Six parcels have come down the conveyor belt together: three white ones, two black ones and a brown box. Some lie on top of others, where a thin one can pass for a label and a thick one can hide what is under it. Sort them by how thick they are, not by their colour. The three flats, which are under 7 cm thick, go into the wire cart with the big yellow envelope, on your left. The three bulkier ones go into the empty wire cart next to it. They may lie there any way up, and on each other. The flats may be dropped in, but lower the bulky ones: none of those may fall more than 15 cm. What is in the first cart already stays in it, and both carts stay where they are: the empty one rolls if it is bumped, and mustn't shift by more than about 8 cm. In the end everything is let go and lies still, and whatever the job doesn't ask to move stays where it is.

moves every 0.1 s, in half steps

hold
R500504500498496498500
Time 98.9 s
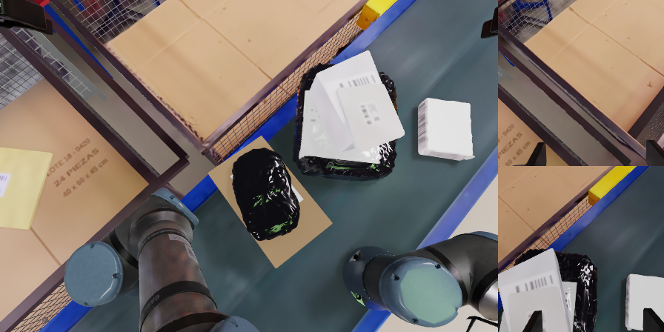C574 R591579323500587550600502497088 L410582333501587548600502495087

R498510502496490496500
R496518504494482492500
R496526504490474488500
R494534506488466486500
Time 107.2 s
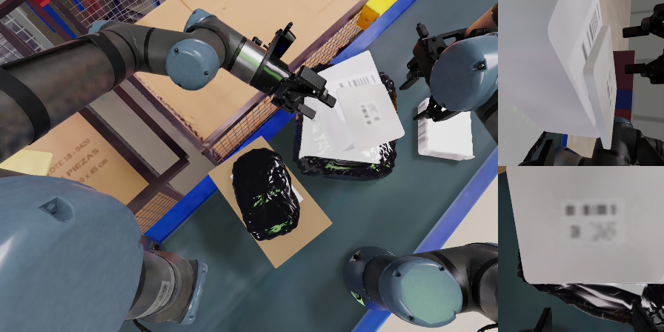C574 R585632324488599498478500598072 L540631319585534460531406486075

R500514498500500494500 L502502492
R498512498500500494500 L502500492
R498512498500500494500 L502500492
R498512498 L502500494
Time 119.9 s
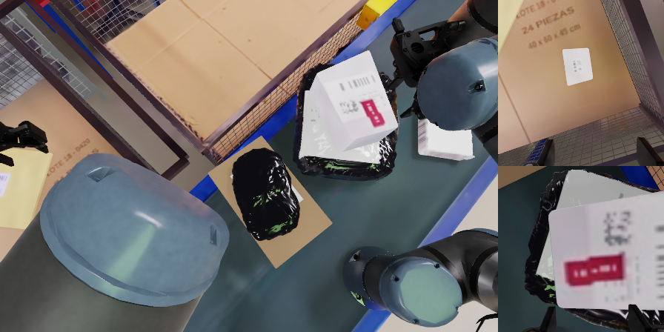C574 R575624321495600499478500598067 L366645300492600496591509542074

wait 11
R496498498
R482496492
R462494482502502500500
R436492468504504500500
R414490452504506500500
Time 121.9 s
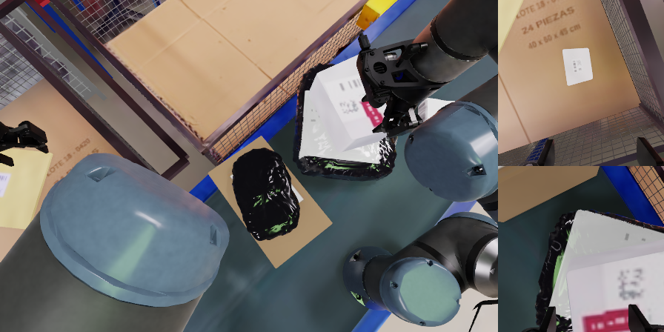C574 R557622311493600502482497598067 L366645300492600496591509542074

R370496376504512510500
R378502366502512512500
R389506360500512512500
R403510358498512514500
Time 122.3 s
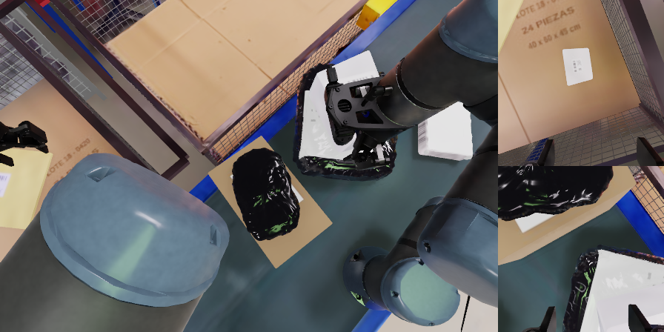C574 R543622298489599504487495599067 L366645300492600496591509542074

R417514360496512514500
R428518364494512514500
R442520372494510514500
R454522384492510512500
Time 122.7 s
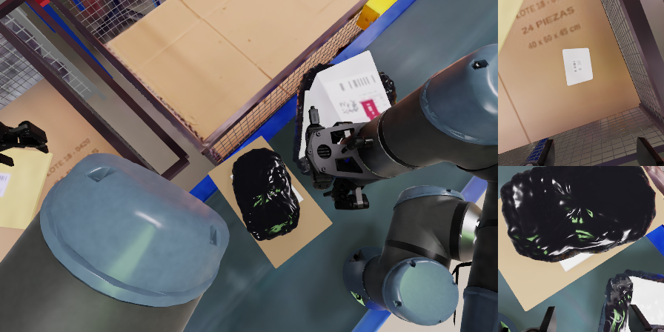C574 R532623279483599503493496600067 L366645300492600496591509542074

R464522398492508512500
R474522414492508510500
R480518430492506508500
R488514450494504504500
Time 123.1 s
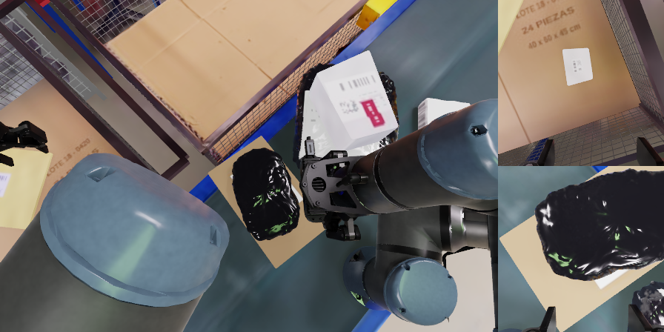C574 R528625269479598501496498600067 L366645300492600496591509542074

R492510468
R496508482
R498506490
R500504496
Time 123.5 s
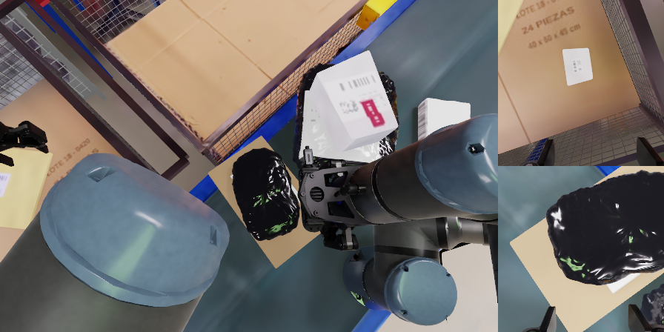C574 R527626266478598499497500600067 L366645300492600496591509542074

hold
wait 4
L510506504500504496500
L542518516498514484500
L592534530498530466500
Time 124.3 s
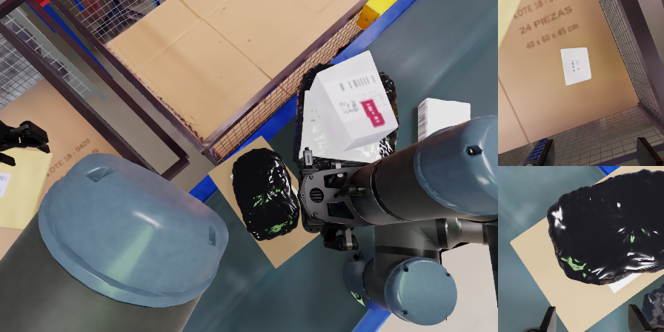C574 R527627265478598499497500600067 L368645301494600496591507540074

L654550543496548446500
L716554549496564426500
L772550543496576408500
L724536531496562424500
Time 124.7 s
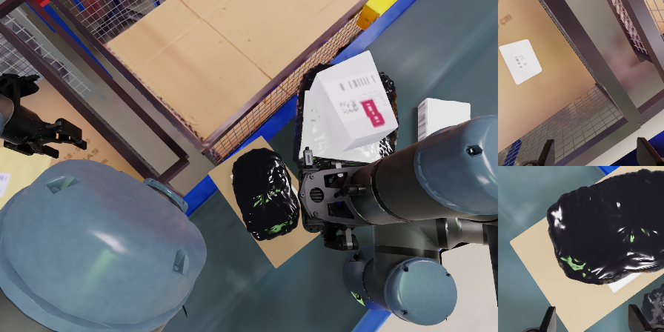C574 R528627265478598499497500600067 L391652306520598493597481517074

L754518515496564414500
L774496497496564404500
L720490493496550422500
L742470479494552414500
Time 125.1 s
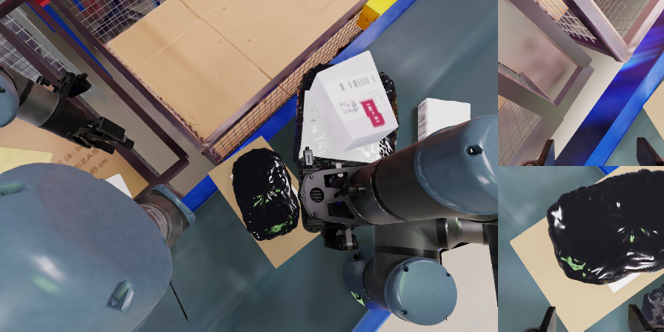C574 R528627265478598499497500600067 L421653307551584482585448494074

L746450467492548408500
L754430457488546404500
L698440463490534424500
L682430461488528428500
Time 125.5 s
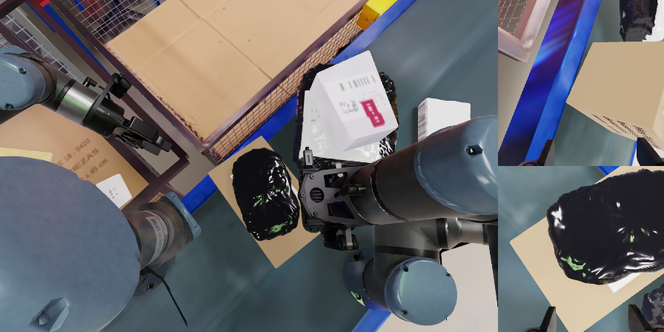C574 R528627265478598499497500600067 L449647303573560468558421483074

L658430463486522436500
L638432465486518442500
L608444472488514454500
L572460480492508470500
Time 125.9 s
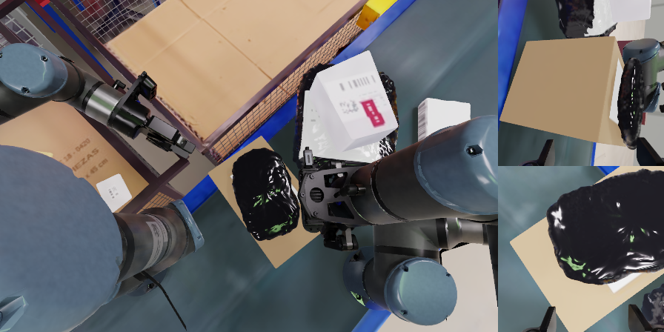C574 R528627265478598499497500600067 L466639299582540459536408484074

L542476490496504482500
L522486496498502490500
L510494498
L504496500
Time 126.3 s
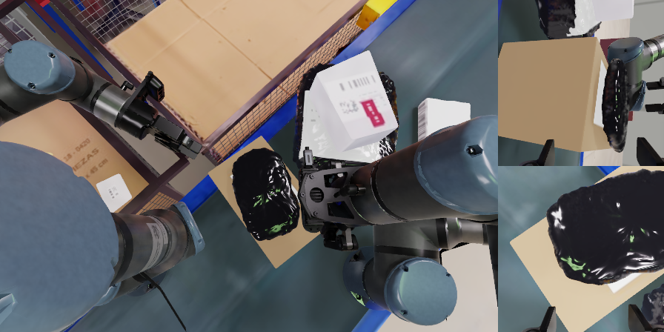C574 R528627265478598499497500600067 L470637297584534457531406484074

hold
hold
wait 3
R500512498500502498500
R500524498500504494500
